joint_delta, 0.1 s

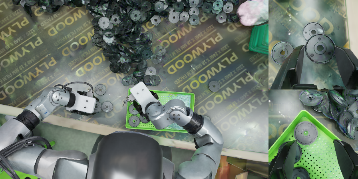R joints -44 -29 40 -25 98 70 -63, 207 -17 61, 37 31 -87, 66 -75 1, 50. L joints -20 83 -42 -11 -23 -8 -53, 156 150 46, -10 -63 -77, -99 13 2, 43. Camera 147 18 878, 10 0 -99, 11 -99 2

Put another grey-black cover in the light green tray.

R515460469482487503543499 L492509506455487537513486
